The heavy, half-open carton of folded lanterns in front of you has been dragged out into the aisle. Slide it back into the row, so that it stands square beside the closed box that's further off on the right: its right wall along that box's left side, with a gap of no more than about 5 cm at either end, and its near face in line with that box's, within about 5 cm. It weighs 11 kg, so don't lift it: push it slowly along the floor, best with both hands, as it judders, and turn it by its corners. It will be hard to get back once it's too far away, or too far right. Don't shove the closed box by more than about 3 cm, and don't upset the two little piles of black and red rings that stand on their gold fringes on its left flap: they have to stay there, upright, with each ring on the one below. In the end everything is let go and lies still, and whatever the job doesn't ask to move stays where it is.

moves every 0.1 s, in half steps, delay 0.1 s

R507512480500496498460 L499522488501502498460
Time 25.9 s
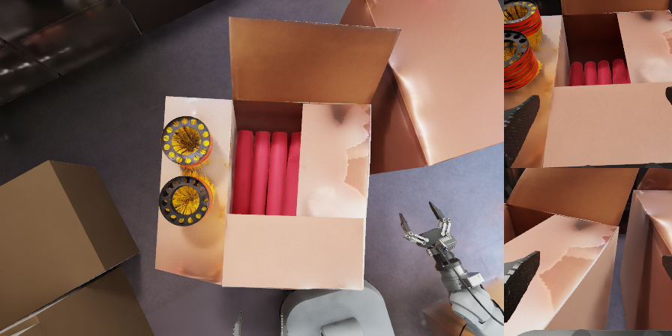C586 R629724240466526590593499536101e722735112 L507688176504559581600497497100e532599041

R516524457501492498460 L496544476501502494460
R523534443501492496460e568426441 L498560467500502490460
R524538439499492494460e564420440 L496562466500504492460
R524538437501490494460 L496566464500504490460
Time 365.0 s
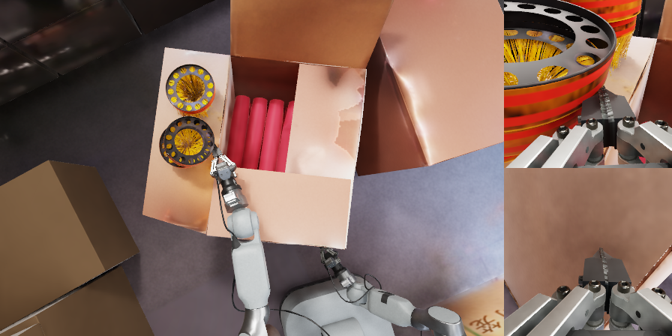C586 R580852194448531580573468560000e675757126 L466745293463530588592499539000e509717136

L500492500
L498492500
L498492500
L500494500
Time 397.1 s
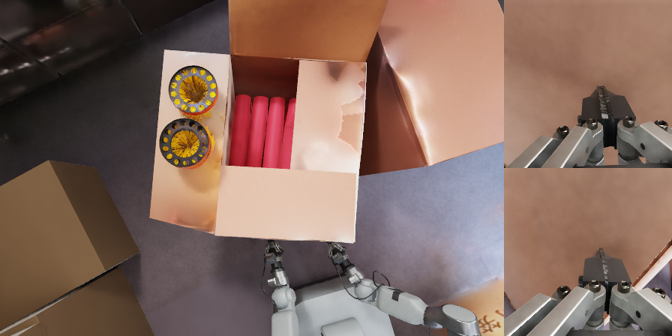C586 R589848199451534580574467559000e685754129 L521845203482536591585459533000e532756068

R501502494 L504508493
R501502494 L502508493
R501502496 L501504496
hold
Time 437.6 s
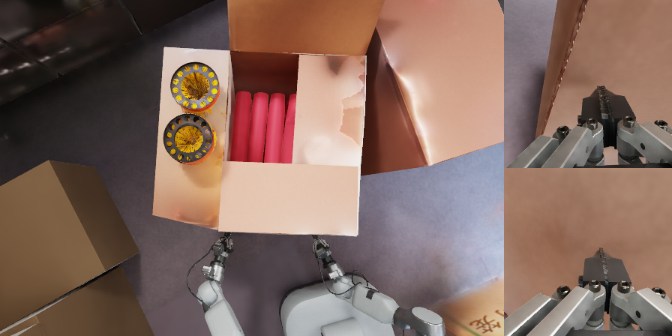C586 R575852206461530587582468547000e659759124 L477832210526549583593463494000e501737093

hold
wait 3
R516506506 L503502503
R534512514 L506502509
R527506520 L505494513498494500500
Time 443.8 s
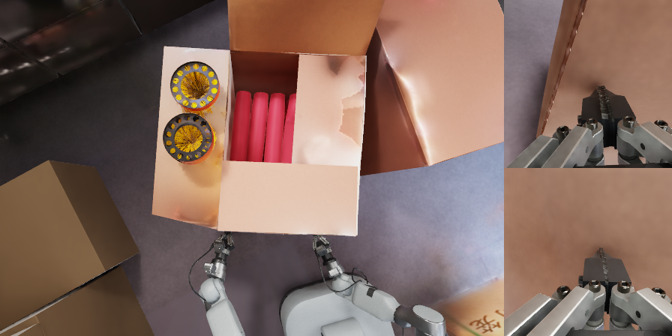C586 R574851209462530587582468547000e659759126 L476831213522552583593463498000e500737090

R500500500500500500500 L500500500500500500500
L500500500500500500500
R499498502 L498486511
R503498503 L498488511
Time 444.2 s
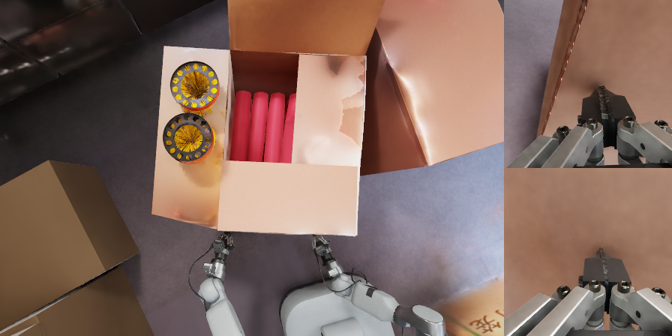C586 R574850209462530587582468547000e659759126 L476830213522551583593463498000e500737091

R503498503 L498488511
R503500505 L498490511
R505500505 L500490510
R505500505 L500490510
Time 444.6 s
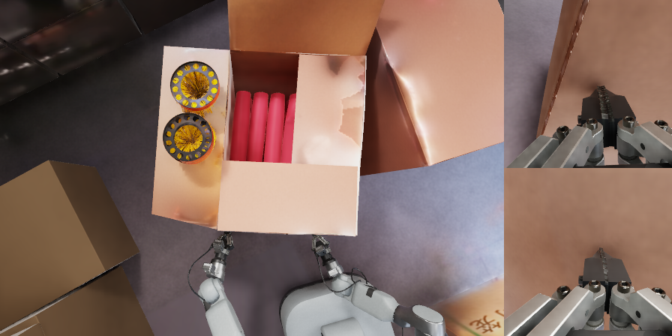C586 R574850209462530587582468547000e659759126 L476830213522551583593463498000e500737091

R503500503 L500490510
L500490508
L500490508
R499502496 L499496502
R498506490 L497500497
R499508486 L496504493
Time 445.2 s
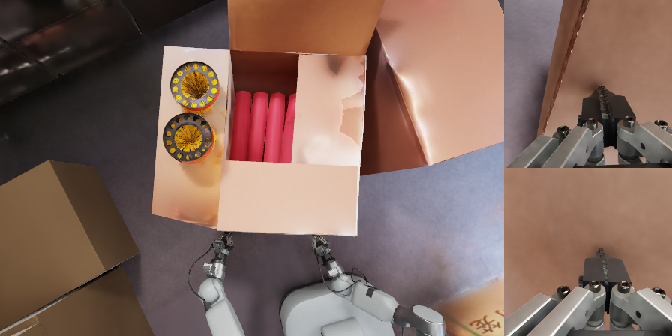C586 R574850209462530588583468546000e659759126 L476830213522550583593463497000e500737091

R498508482 L498510490
R493506481 L499514486
R491506481 L501514485
R492506483 L498516484
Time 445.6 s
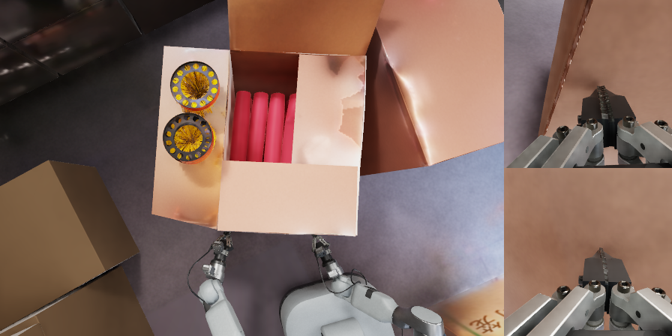C586 R574851207462530588583468546000e658759125 L475830212522550584593464497000e501738091

R495506487 L501514485
R496504491 L502512491
R496502493 L502508493
R496502493 L503506495
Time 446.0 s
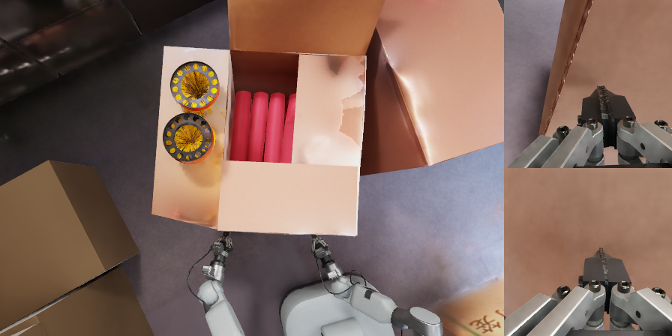C586 R574852206462530588583468546000e657759124 L475831211522550584593463497000e501738091

R496502493 L503506495
R496502493 L502506493
R497500495 L501506494
R497500497 L501504498
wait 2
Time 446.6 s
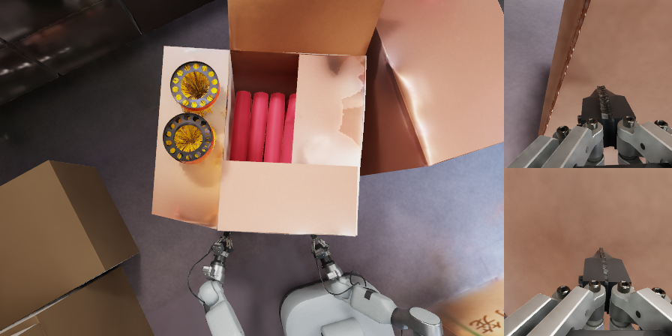C586 R573852206462530588583468547000e657759124 L475832211522550584593463498000e501738091

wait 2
R518506508 L505502505
R539514515 L511502510
R532506521 L507494513
R509492522499502494500 L504486516498500500500
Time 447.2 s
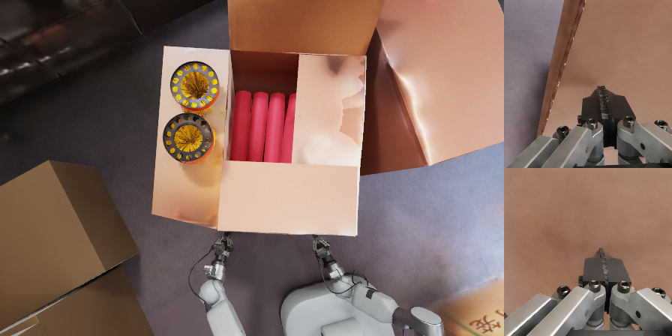C586 R577853207461530587582468547000e658759125 L476833212522550584593463498000e501738091

R484478520 L498480517
R481472523 L498478517
R491480521501502504500 L494464528508500500500
R494484518503502505500 L490442545515498501500
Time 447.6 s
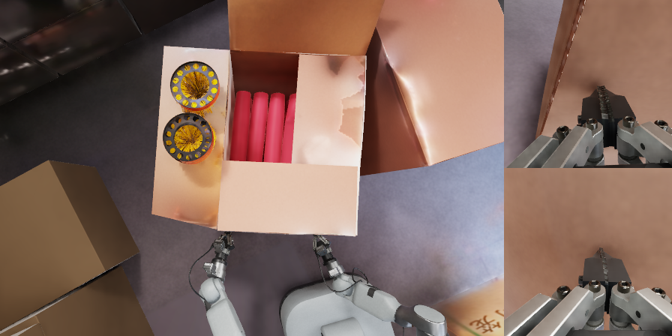C586 R575851209462531587582468547000e660759126 L477831213522552583593463499000e501737091

R489478523505502505500 L488424561518498500500
R482470529505502505500 L485404576525496500500
R482472529505502505500 L481394585527496500500
R483472531505502505500 L478384596529498501500
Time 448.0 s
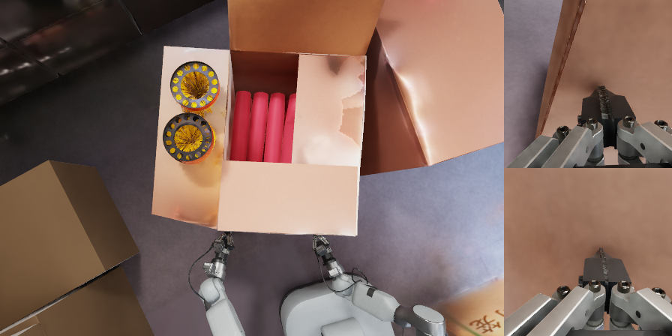C586 R575851209462531587582468547000e660759126 L477831214522552583593463498000e500737091

R500500500500500500500 L500500500500500500500
R500500500 L500500500500500500500
R498494509 L501504496
R499496504 L503506495
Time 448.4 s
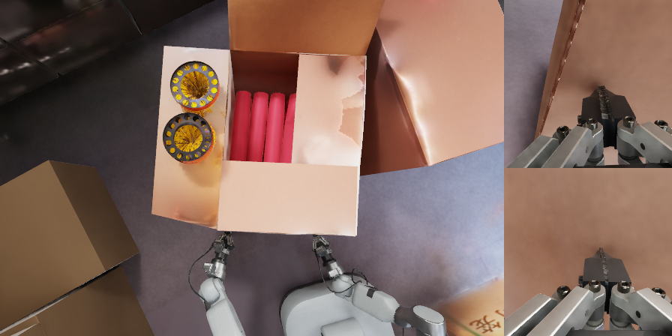C586 R574851208462531587582468547000e660759126 L477831213522552583593462499000e501738091

R501498504
R501498504
R501498504
R500500498 L498506492
R498504490 L497510488
R497506486 L498512484
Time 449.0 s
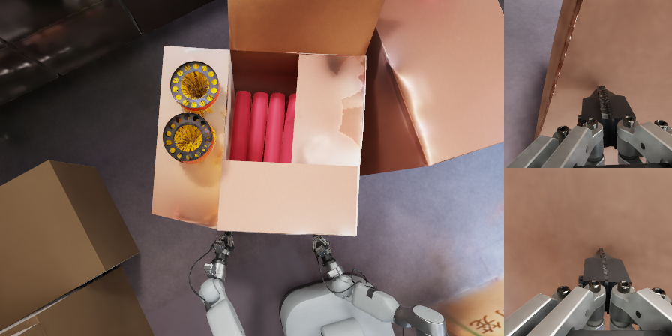C586 R574850209463530588583468546000e660759126 L477832212522552583593463499000e501738091

R496508482 L499512486
R498508484 L499510486
R496508484 L497510488
R496508484 L499510488
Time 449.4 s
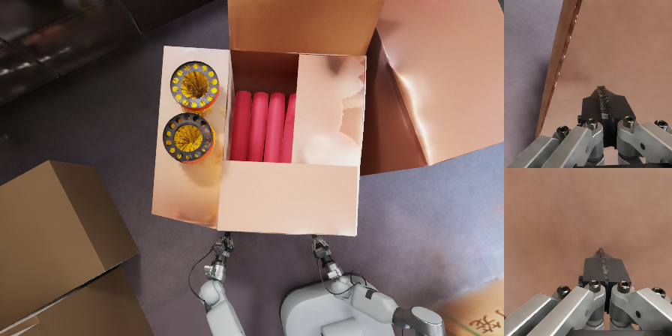C586 R574851206463530588583468546000e658759125 L476834210522552583593463499000e501738090

R497506488 L498508492
R500506492 L501504496
R501504496
R499502494
